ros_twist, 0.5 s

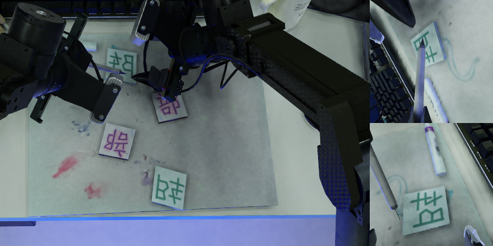R 433 -16 63, 17 73 -67, 97 -25 -2, 75. L 402 82 95, 53 -36 -77, -64 43 -64, 8. Camera -2 -1 874, 37 -9 -93, -1 -100 9

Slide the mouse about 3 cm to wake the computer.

right_twist: {linear: {x: -0.025, y: -0.109, z: 0.029}, angular: {x: -0.29, y: 0.17, z: -0.38}}
right_gripper: {position: 0.081}
left_twist: {linear: {x: -0.048, y: 0.040, z: -0.025}, angular: {x: -0.45, y: 0.26, z: 0.44}}
left_gripper: {position: 0.000}
